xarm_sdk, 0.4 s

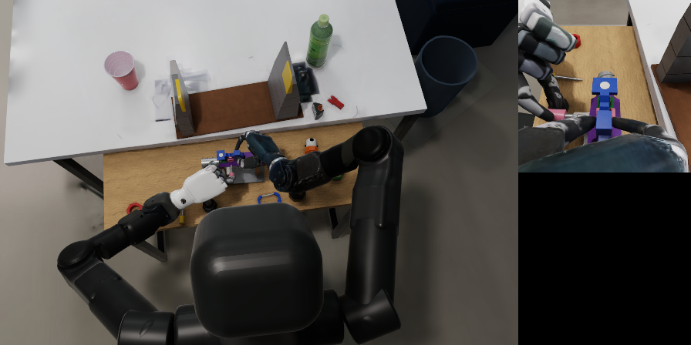R 447 19 118, 3 83 -56, 100 -1 3, 12, tips -19 99 155, -24 137 168, -25 101 110, -42 106 103, -57 111 98. L 388 38 88, 46 -63 -62, -8 -73 68, 13, tips 7 97 163, 3 128 176, 26 102 112, 42 102 104, 58 110 101. Camera 7 -12 1219, 32 -2 -95, -11 -99 -1
right.set_servo_cartesian([446.9, 19.4, 117.8, 177.1, -55.9, 91.7])
right.set_gripper_position(140)
right.move_thumb(-19.4, 99.1, 155.3)
right.move_index(-24.5, 137.0, 168.2)
right.move_middle(-24.8, 100.7, 109.6)
right.move_ring(-41.7, 105.6, 103.0)
right.move_little(-57.2, 111.3, 97.9)
left.set_servo_cartesian([388.3, 37.6, 87.9, 132.3, -22.6, 16.6])
left.set_gripper_position(148)
left.move_thumb(6.5, 97.3, 163.2)
left.move_index(3.3, 127.8, 175.9)
left.move_middle(25.9, 101.9, 112.2)
left.move_ring(42.1, 102.5, 103.6)
left.move_little(57.8, 109.6, 101.0)

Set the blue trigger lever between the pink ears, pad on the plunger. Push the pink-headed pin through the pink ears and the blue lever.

right.set_servo_cartesian([447.5, 19.5, 109.6, 176.1, -55.3, 92.4])
right.set_gripper_position(0)
right.move_thumb(-19.4, 99.0, 155.4)
left.set_servo_cartesian([388.2, 37.5, 87.9, 132.3, -22.6, 16.6])
left.set_gripper_position(0)
left.move_thumb(6.5, 97.2, 163.3)
